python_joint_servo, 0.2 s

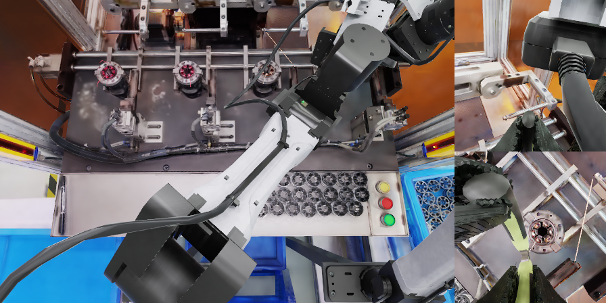R joints -4 124 132 -88 -20 -48, 442 -189 209, 17 34 -93, 73 -68 -11, 14. L joints -41 112 80 19 -10 -11, 466 -143 244, 83 -51 -22, -49 -86 16, 10. Camera 151 86 636, 23 1 -97, 0 -100 -2
right.servo_j([-0.062, 2.159, 2.297, -1.542, -0.349, -0.838])
right.gripper.move(0.014)
left.servo_j([-0.711, 1.946, 1.397, 0.331, -0.167, -0.196])
left.gripper.move(0.010)

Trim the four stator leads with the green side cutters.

right.servo_j([-0.020, 2.098, 2.297, -1.528, -0.297, -0.804])
right.gripper.move(0.007)
left.servo_j([-0.702, 1.888, 1.340, 0.398, -0.165, -0.207])
left.gripper.move(0.000)
